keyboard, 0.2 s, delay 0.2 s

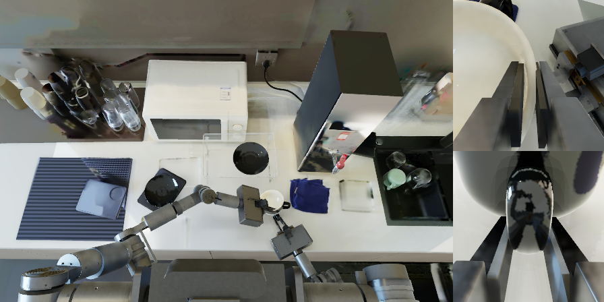R 218 1347 300, -42 19 89, 91 -1 43, 15. L 188 1261 312, 86 50 -6, 6 -21 -98, 6. Camera 1368, 0 91 42, 100 0 0

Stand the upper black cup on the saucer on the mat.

R> x15 L> a3 r11 w2 x6
